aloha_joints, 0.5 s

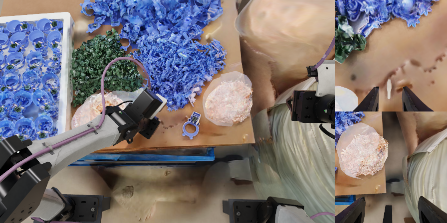R joints -6 71 81 -72 -3 -6, 276 -327 277, 47 1 -88, 2 -100 0, 55. L joints -42 101 57 -25 -5 -7, 286 65 49, 33 -19 -93, -56 -83 -3, 23. Camera 68 -5 807, 31 1 -95, 3 -100 0
[-0.741, 1.757, 0.995, -0.431, -0.080, -0.130, 0.25, -0.102, 1.231, 1.411, -1.264, -0.058, -0.109, 0.61]

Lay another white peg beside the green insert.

[-0.725, 1.763, 0.939, -0.367, -0.040, -0.088, 0.26, -0.102, 1.231, 1.411, -1.264, -0.058, -0.109, 0.61]
